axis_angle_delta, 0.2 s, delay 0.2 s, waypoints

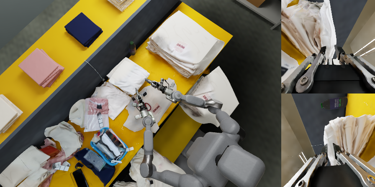R 707 -184 170, 99 17 -1, -1 0 -100, 20. L 717 -64 164, 86 -50 0, 0 0 100, 28. Camera 497 142 1428, 13 -16 -98, -77 -63 0

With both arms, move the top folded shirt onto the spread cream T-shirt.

right position: 0.1 0.0 0.2; rotation: 0.42 -0.90 -0.14 0.6; gripper: 0.0
left position: 0.0 0.0 -0.3; rotation: 0.89 0.46 0.04 0.2; gripper: 0.0
